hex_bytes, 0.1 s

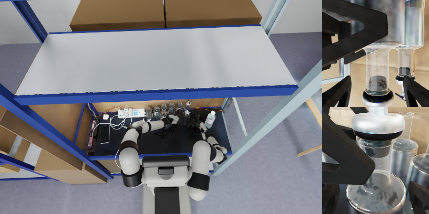R 180 1238 710, -78 7 62, 62 0 78, 77. L 174 1184 704, 65 44 62, -69 0 73, 57. Camera 1332, -2 84 55, 100 3 0

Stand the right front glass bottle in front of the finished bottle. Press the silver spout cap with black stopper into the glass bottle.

8018037F27F57FB80322780C81B7F37F38038005A1
